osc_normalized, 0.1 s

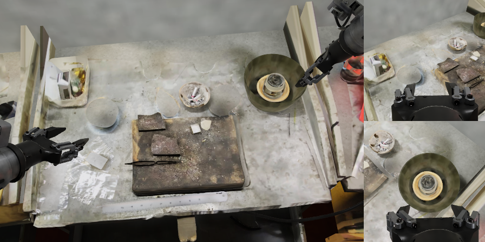R 662 -317 160, 23 24 -95, 74 -67 1, 86. L 487 252 202, 63 -33 -71, -46 -89 0, 64. Camera 147 -10 864, 48 2 -87, -2 -100 -4

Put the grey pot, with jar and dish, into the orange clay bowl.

[0.001, -0.010, 0.009, 0.000, 0.000, 0.000, -0.99, 0.000, 0.000, 0.000, 0.000, 0.000, 0.000, -0.42]
